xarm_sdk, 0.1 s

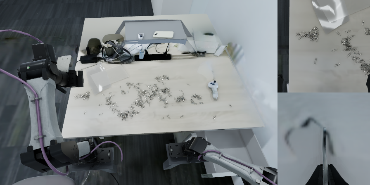R -154 -552 -61, 72 3 -70, 0 100 4, 5. L 275 290 321, 49 -1 -87, -1 -100 1, 90. Camera -135 16 867, 52 -3 -85, -7 -100 0
right.set_servo_cartesian([-154.1, -552.0, -61.4, 176.8, 45.6, 177.7])
right.set_gripper_position(44)
left.set_servo_cartesian([275.0, 290.3, 320.8, 179.5, -29.1, -0.4])
left.set_gripper_position(850)

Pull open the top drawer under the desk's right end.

right.set_servo_cartesian([-155.4, -554.6, -60.3, 178.3, 45.1, 179.2])
right.set_gripper_position(0)
left.set_servo_cartesian([275.1, 290.3, 320.8, 179.5, -29.1, -0.4])
